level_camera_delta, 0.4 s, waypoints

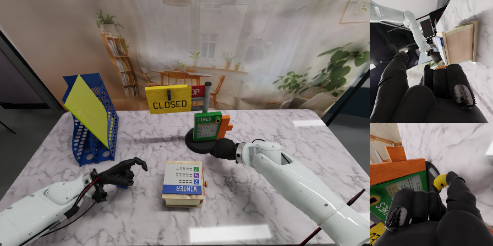R 170 632 418, 2 97 26, 82 13 -55, 40, tips 11 -110 202, 15 -165 200, -3 -121 122, 12 -123 89, 27 -118 103. L -155 523 234, 89 -30 -35, 45 36 82, 57, tips -30 98 222, -29 166 205, -22 118 121, -8 119 114, 8 117 107. Camera 704, 0 73 68, 100 0 0

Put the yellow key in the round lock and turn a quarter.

R490420498489450492460t500500500i500500500 L508481501458493470504t500500500i500500500
